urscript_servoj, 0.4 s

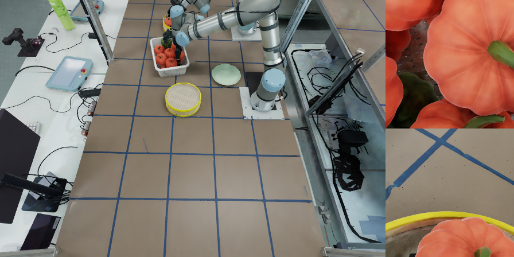R joints 68 -63 129 -195 -65 -49, 630 -357 56, 68 18 -71, 49 -84 25, 72. L joints -111 -117 -96 -59 93 -15, 529 45 68, -1 6 -100, -10 -99 -6, 89. Camera 460 1128 1017, -2 -49 -87, -100 -1 3
servoj([1.1916, -1.0913, 2.2472, -3.4016, -1.1269, -0.8554]) # right
rq_move(50) # right
servoj([-1.9334, -2.0382, -1.6764, -1.0305, 1.6252, -0.2636]) # left
rq_move(0) # left

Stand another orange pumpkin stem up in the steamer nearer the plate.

servoj([1.1917, -1.0861, 2.2472, -3.4070, -1.1269, -0.8554]) # right
rq_move(0) # right
servoj([-1.9324, -2.0359, -1.6801, -1.0297, 1.6252, -0.2622]) # left
rq_move(127) # left
